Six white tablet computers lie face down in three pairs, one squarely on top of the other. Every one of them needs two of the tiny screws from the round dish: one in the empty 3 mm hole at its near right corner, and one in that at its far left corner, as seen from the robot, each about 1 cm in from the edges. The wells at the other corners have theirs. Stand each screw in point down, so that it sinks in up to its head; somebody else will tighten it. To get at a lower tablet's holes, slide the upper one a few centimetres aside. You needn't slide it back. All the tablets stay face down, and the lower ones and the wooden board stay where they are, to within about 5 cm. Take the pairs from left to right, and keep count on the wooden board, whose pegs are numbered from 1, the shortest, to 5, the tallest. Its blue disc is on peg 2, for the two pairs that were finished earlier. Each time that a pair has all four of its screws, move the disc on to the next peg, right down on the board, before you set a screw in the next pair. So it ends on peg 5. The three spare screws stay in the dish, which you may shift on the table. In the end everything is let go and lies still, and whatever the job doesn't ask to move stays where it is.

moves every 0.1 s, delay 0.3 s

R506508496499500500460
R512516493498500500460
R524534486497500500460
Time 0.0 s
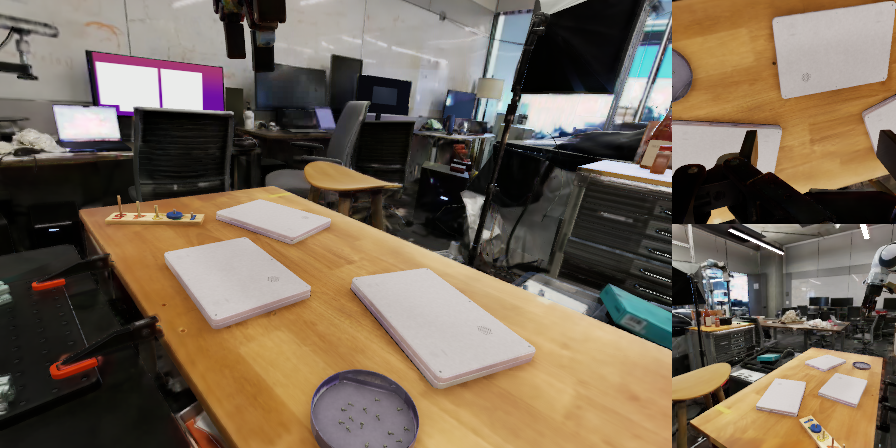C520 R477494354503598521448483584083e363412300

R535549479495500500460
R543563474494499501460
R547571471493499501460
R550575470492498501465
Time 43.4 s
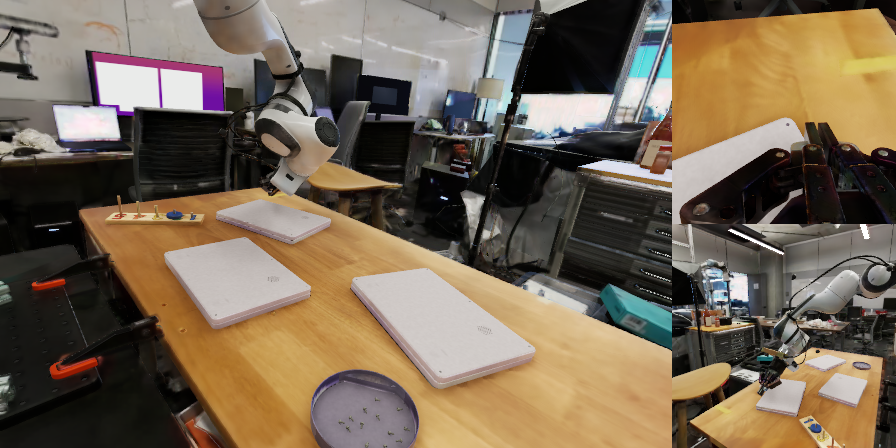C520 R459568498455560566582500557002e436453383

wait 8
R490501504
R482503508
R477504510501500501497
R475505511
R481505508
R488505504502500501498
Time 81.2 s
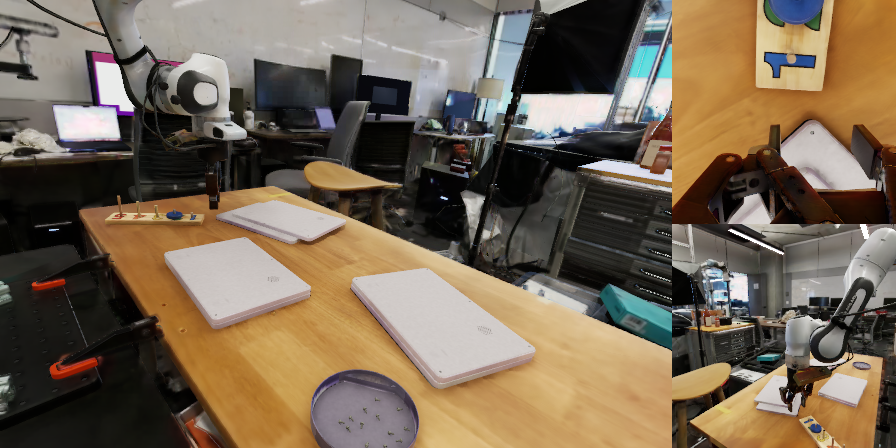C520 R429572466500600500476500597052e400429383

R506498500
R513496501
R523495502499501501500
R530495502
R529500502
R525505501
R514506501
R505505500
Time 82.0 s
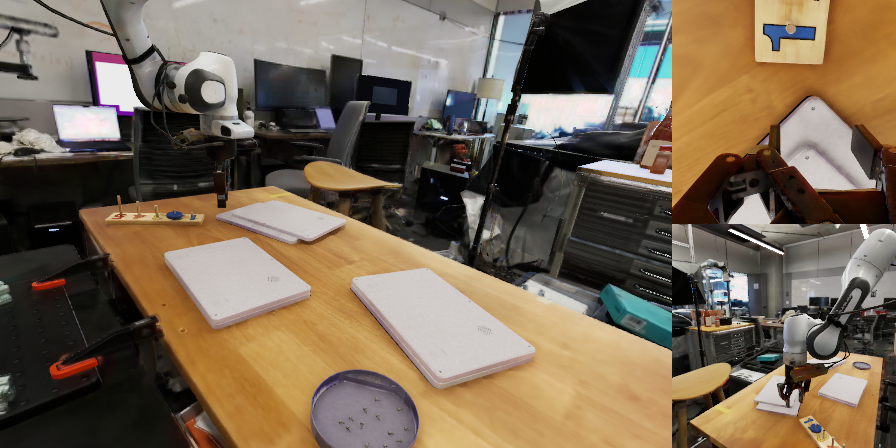C520 R435571467501600501478500598052e401429383

R499503500
R497500500
R497499499
R497499499
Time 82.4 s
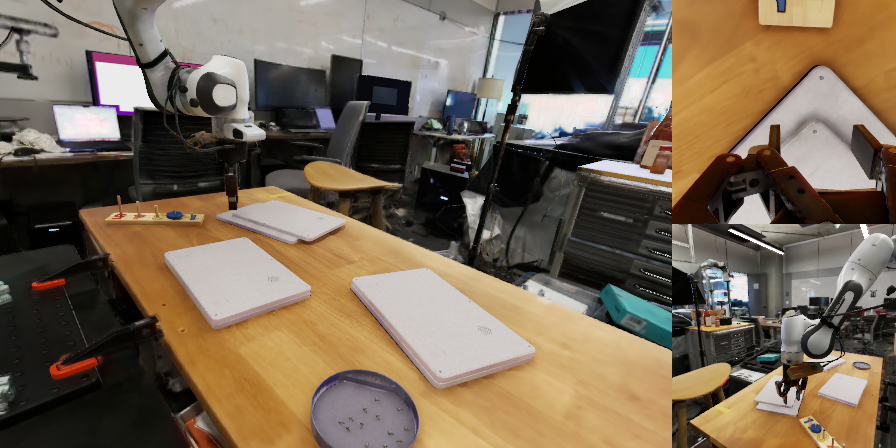C520 R441572467501600500479500598052e404431384

R497499499
R497499500
R498500500
hold
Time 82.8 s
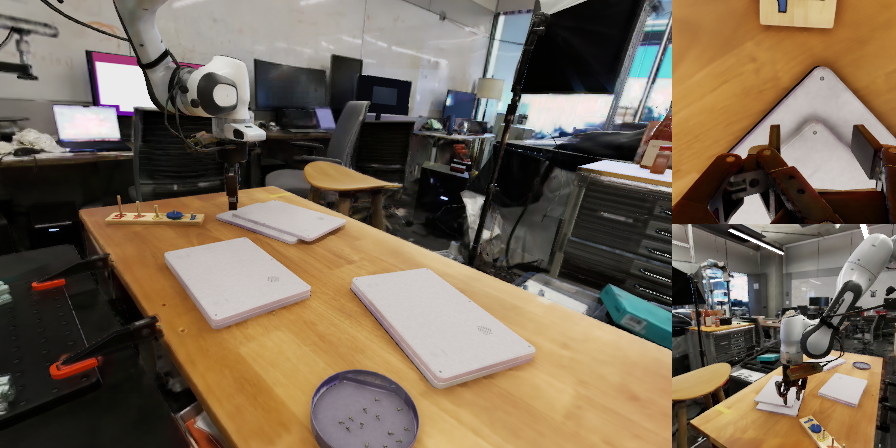C520 R440572467501600499477501597052e404431384

hold
hold
hold
hold
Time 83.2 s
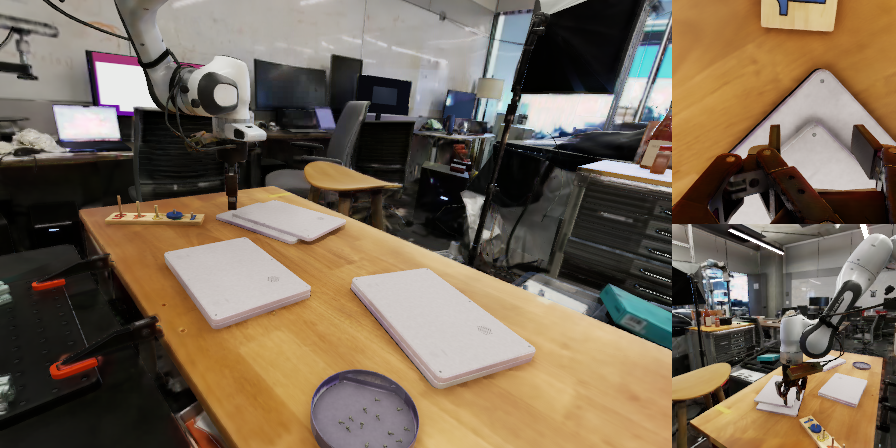C520 R440572467500600499477501597052e404431384

hold
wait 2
R504494492500501500460
R509489484500501500460
R520485464500502500460
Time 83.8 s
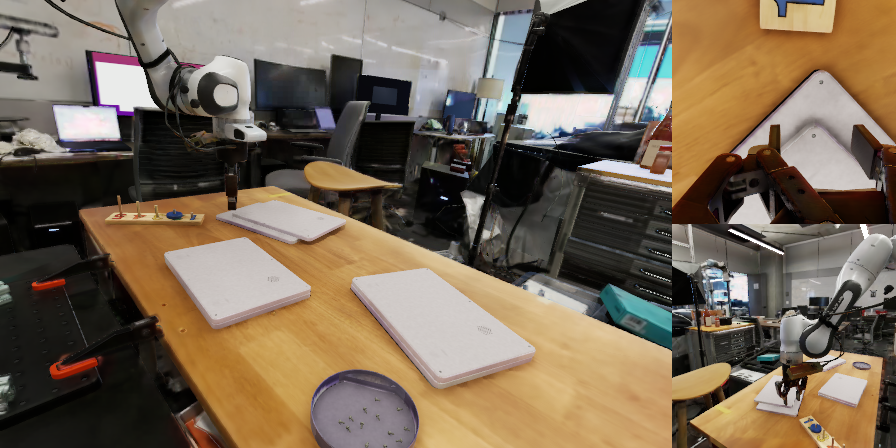C520 R440572467499600499477501597052e405431384

R528481445500503500468
R535480426500504499478
R538480417501504499487
R538482413502504499500
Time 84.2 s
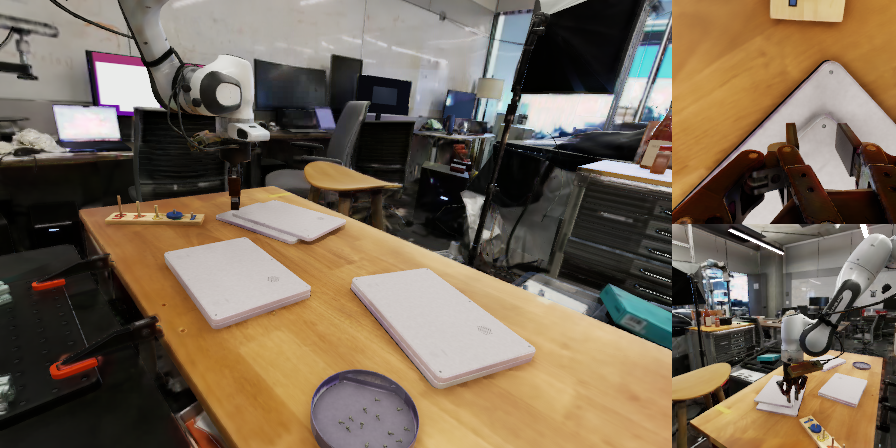C520 R445571462499600499479501598021e406429381

R536484413502504499500
R535486414502505499500
R535488415502505498500
R534489417503504498500
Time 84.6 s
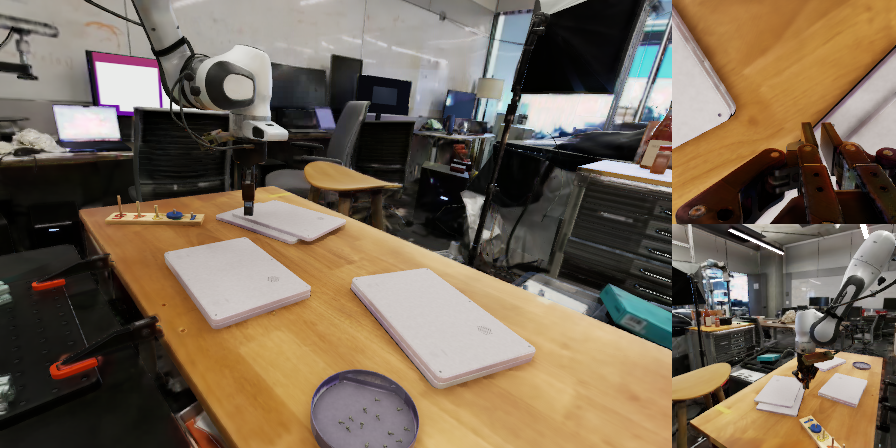C520 R459567439498600497483502599007e410422372

R535490418503504498500
R535491419503504498500
R535492419503504498500
R536493420502504498500
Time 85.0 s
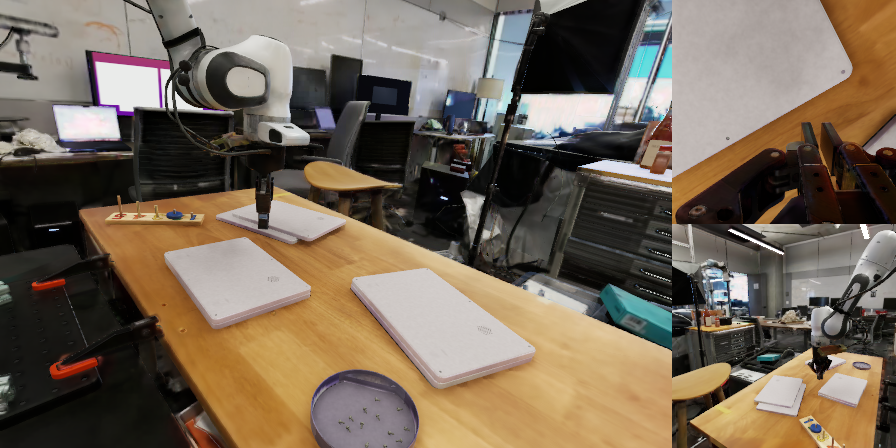C520 R472566414498600497488502599007e413417362

R536494421502504498500
R537495422502504498500
R537496423502504498500
R538497423502504497500
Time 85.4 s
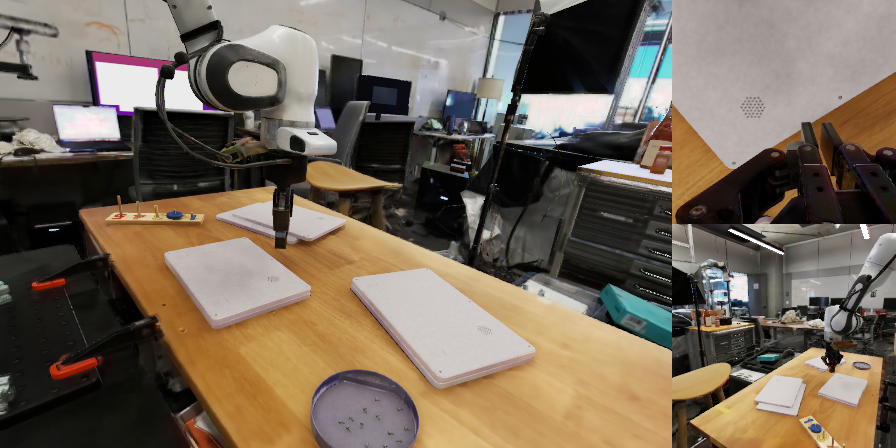C520 R485565390498600498493502600007e417414353

R539498424501504497500
R540500424501504497500
R543503425500504497500
R545506425500504498500
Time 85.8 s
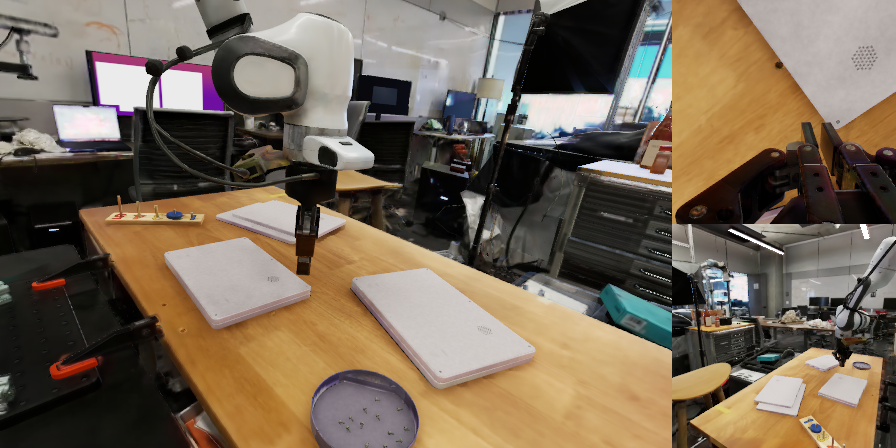C520 R497564366497600499498501600007e422414347

R547510425499504499500
R544512429499504499500
R543514434499504500500
R538515442499503500500
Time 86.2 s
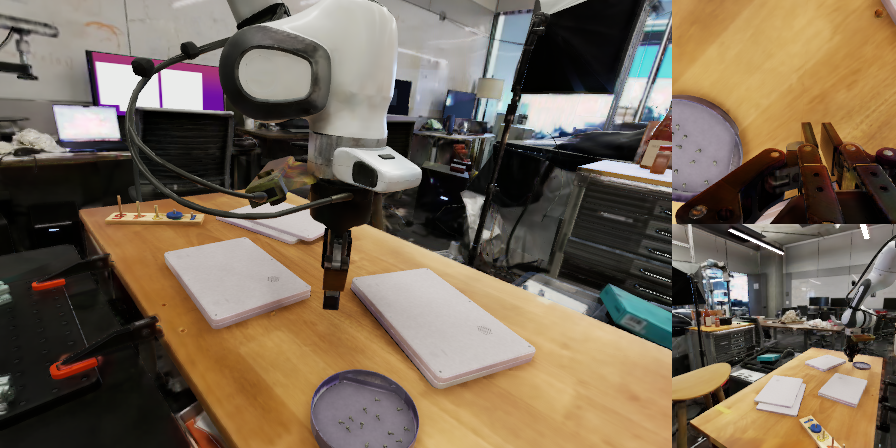C520 R508565343499600501503499600007e428416341

R535516449
R529517460499502500500
R525518467
R519519478
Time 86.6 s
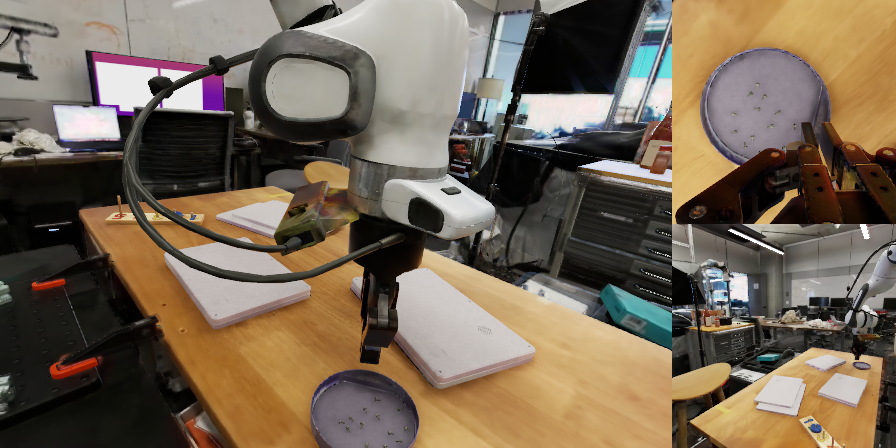C520 R518567325499600501506499600007e436420338

R515519486
R510514493
R507508496
R506504498
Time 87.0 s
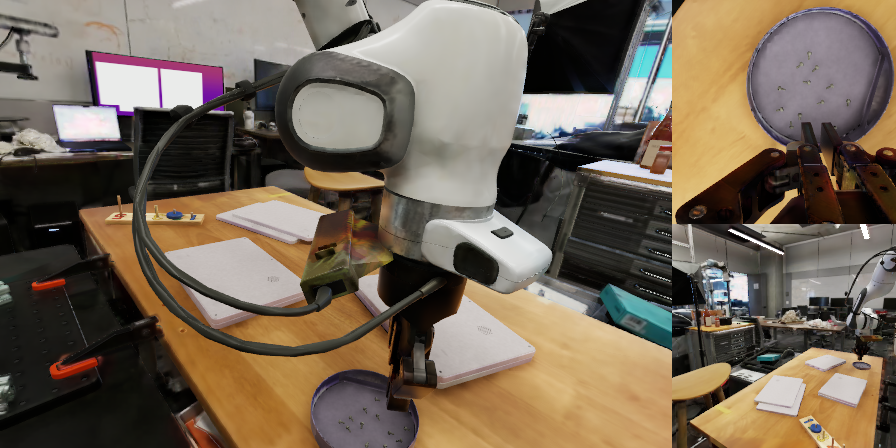C520 R524572315499600501508500600007e443426336

R505501498
R504500498
R504500497
R503500497
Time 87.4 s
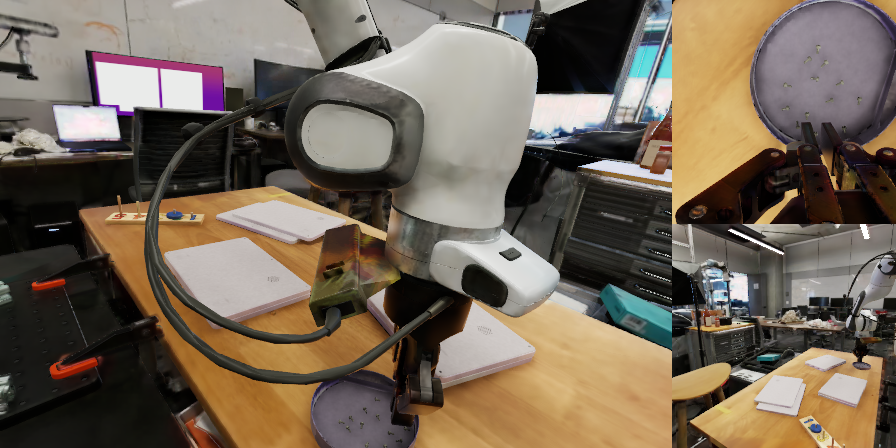C520 R525574315499600500508500600007e445428336

R502501498
R501501498
hold
hold
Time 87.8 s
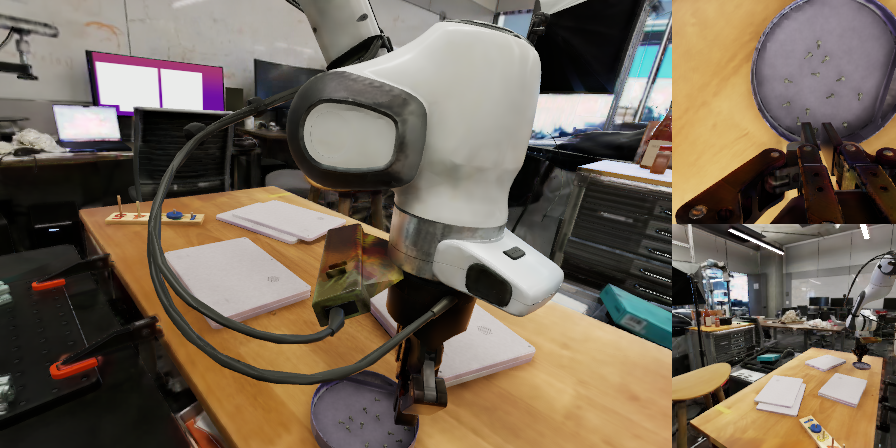C520 R526574314499600500508500600007e445428336

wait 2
R495500500
R489500499499498499500
R484501499
R479502500
R481502501
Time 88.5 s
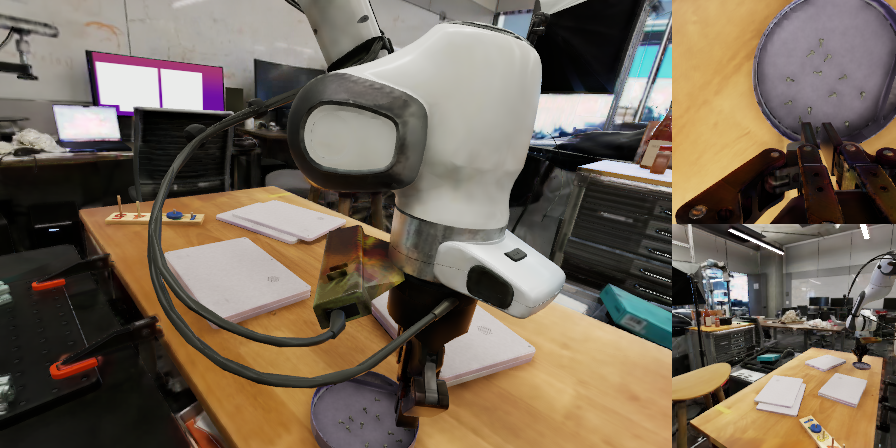C520 R526574314500600500507500600007e446428336

R485501502
R489500502
R492501502
R493502502
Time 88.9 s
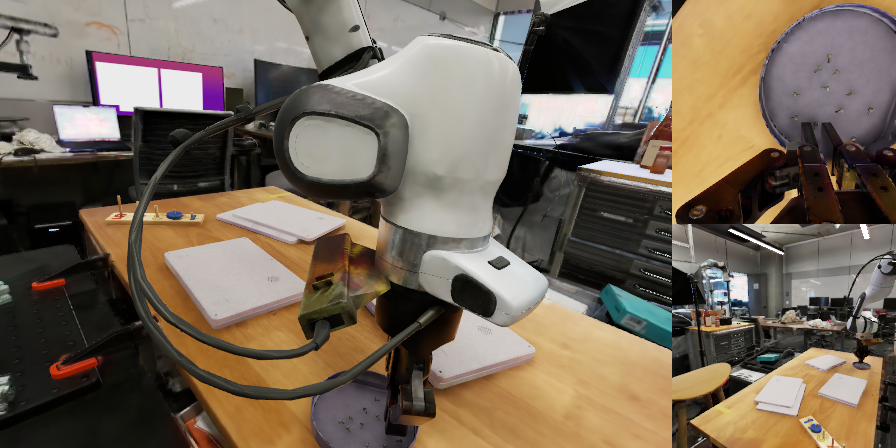C520 R523577313500600499506501600007e446428336

R493503501
R493504500
R494504500
R494504500
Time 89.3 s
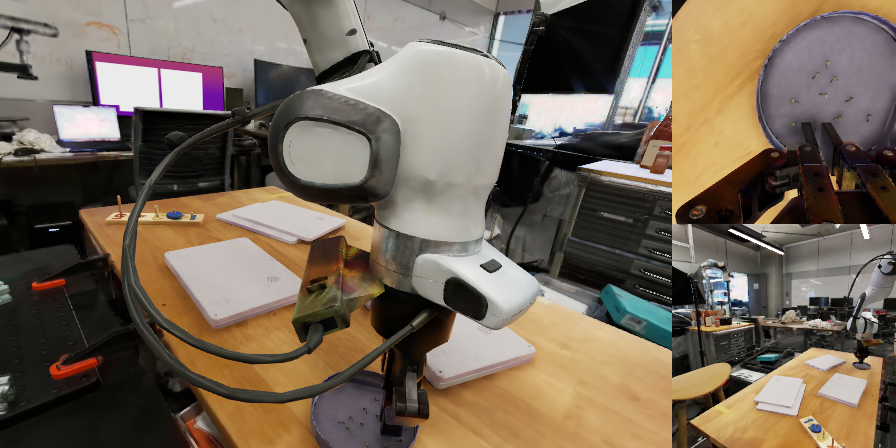C520 R522577314500600499506501600007e446428336

R494503500
R495502500
R495502500
R495501500
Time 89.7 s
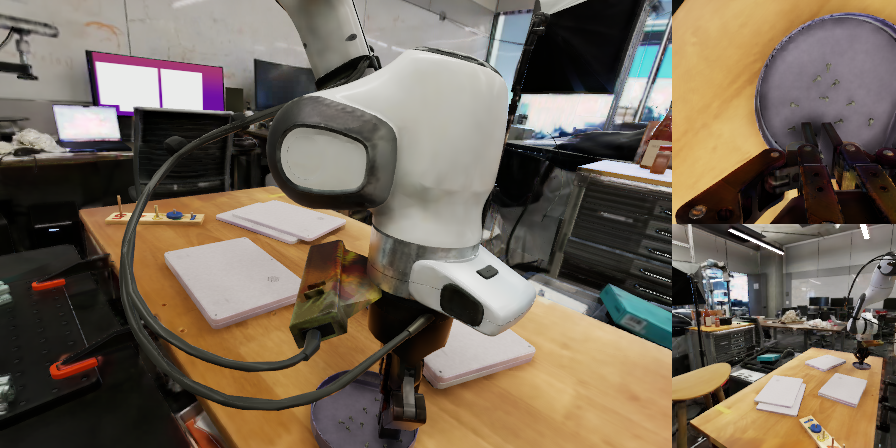C520 R522579314500600499506501600007e446429336

R495501500
R495501500
R496501500
R496501500
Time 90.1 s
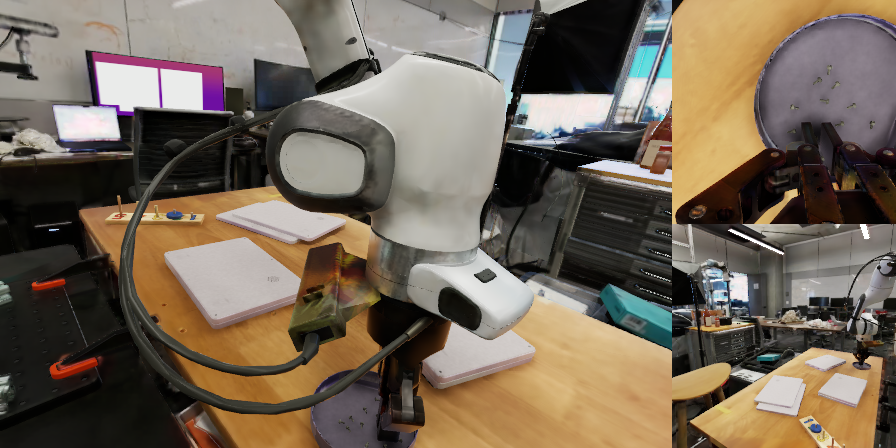C520 R522579314500600499506501600007e447429336

R496501500
R497500500
R497500500
R497500500
R497500500
R497500500
R497500500
R497500500
R497500500
R497500500
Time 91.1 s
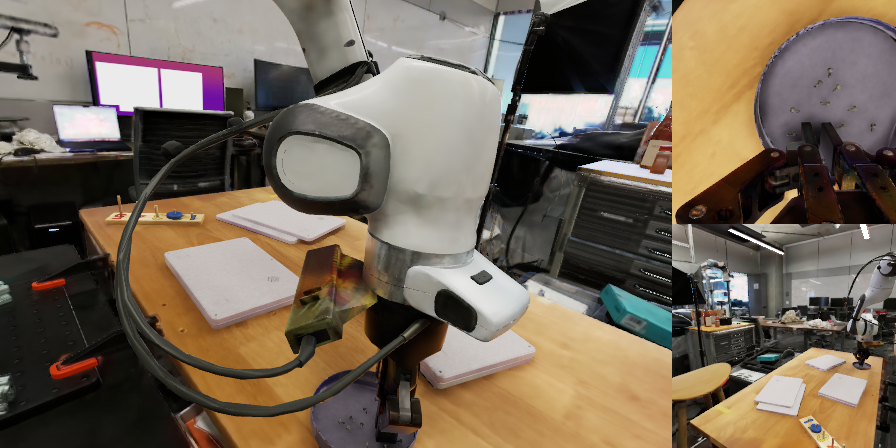C520 R521580314500600499506501600007e447429336

R497500500
R497500500
R497500500
R497500500
R498500500
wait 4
